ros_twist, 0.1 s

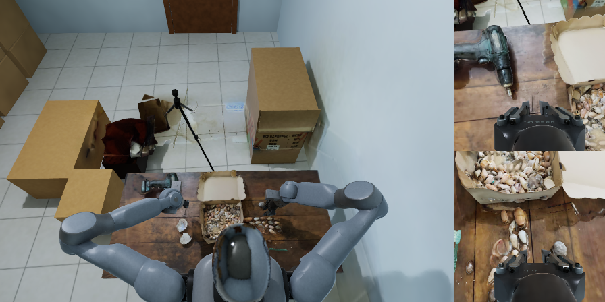R 405 -181 50, 2 29 -96, 100 -7 0, 27. L 431 253 109, 30 -3 -95, -11 -99 0, 20. Camera -93 38 1393, 56 -1 -83, -2 -100 1

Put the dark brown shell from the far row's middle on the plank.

right_twist: {linear: {x: -0.031, y: -0.001, z: -0.025}, angular: {x: 0.02, y: -0.04, z: 0.11}}
right_gripper: {position: 0.026}
left_twist: {linear: {x: 0.000, y: 0.000, z: 0.000}, angular: {x: 0.00, y: 0.00, z: 0.00}}
left_gripper: {position: 0.020}
